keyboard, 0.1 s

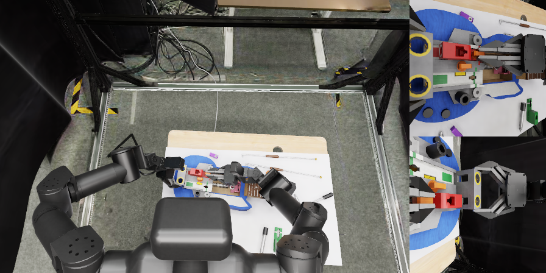R 44 1254 301, -92 37 13, 14 0 99, 9. L -80 1240 293, 60 79 -9, -14 0 -99, 88. Camera 1364, 2 93 36, 100 -2 0

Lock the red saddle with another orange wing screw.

R> x9 L> x41
